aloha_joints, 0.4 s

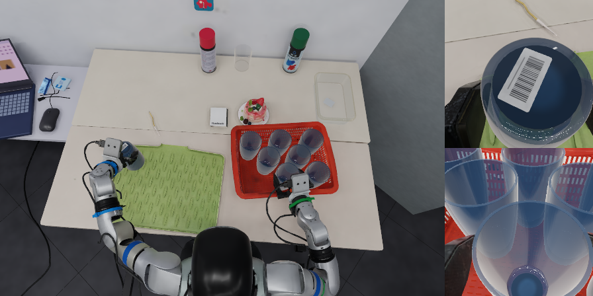R joints 1 -45 -16 -36 57 48 -7, 314 -207 120, 90 21 -38, 22 -98 -1, 81. L joints -44 59 -3 39 -27 38 -41, 395 345 100, 78 -18 -60, -21 -98 1, 64. Camera 20 8 1015, 39 0 -92, 2 -100 0
[-0.767, 1.035, -0.059, 0.679, -0.469, 0.657, -0.718, 0.78, 0.009, -0.791, -0.274, -0.623, 0.994, 0.832, -0.125, 1.00]

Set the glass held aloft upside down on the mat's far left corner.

[-0.753, 1.021, -0.058, 0.675, -0.471, 0.661, -0.702, 0.59, -0.025, -0.787, -0.247, -0.601, 0.981, 0.829, -0.130, 1.00]
